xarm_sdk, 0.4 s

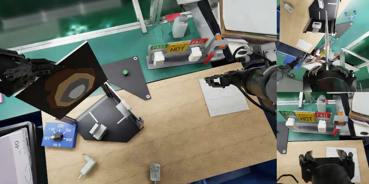R 659 -97 175, 38 23 -89, 48 -87 -2, 79. L 478 311 435, 53 -47 -71, 54 83 -14, 5. Camera 363 114 768, 28 7 -96, 23 -97 0
right.set_servo_cartesian([659.1, -96.7, 175.2, -178.6, -26.6, 28.4])
right.set_gripper_position(767)
left.set_servo_cartesian([478.0, 311.0, 435.1, -168.5, 43.9, 155.1])
left.set_gripper_position(48)

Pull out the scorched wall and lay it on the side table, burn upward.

right.set_servo_cartesian([726.0, -137.3, 125.8, -181.8, -23.3, 24.9])
right.set_gripper_position(778)
left.set_servo_cartesian([474.8, 246.1, 456.4, -149.2, 41.5, 174.3])
left.set_gripper_position(0)
